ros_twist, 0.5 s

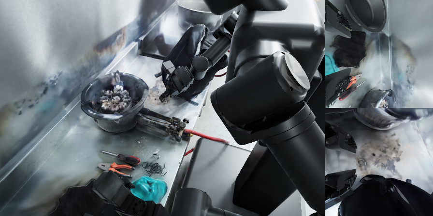R 345 -277 55, 39 -26 -88, -57 -82 -1, 47. L 324 395 230, 81 -12 -58, -14 -99 1, 82. Camera 59 544 844, 25 -66 -71, -93 -36 1

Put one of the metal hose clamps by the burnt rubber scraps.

right_twist: {linear: {x: 0.027, y: -0.024, z: -0.073}, angular: {x: 0.00, y: 0.00, z: 0.00}}
right_gripper: {position: 0.048}
left_twist: {linear: {x: 0.000, y: 0.000, z: 0.000}, angular: {x: 0.00, y: 0.00, z: 0.00}}
left_gripper: {position: 0.082}
